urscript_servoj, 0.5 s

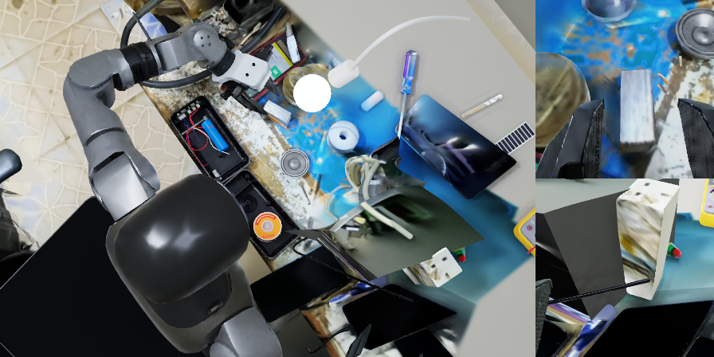R joints 24 -19 -68 -37 30 43 74, 162 -275 181, 88 37 -29, 38 -93 -5, 82. L joints -23 71 -27 4 -39 6 -56, 270 158 74, 27 -74 -61, -93 -36 1, 36. Camera 67 -94 1208, 10 13 -99, 78 -62 0
servoj([0.4127, -0.3277, -1.1840, -0.6512, 0.5270, 0.7460, 1.2839]) # right
rq_move(0) # right
servoj([-0.3965, 1.2411, -0.4766, 0.0766, -0.6790, 0.1073, -0.9727]) # left
rq_move(143) # left

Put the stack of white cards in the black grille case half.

servoj([-0.4259, 1.1185, -0.5338, 0.1710, -0.5910, 0.0634, -0.9421]) # left
rq_move(144) # left
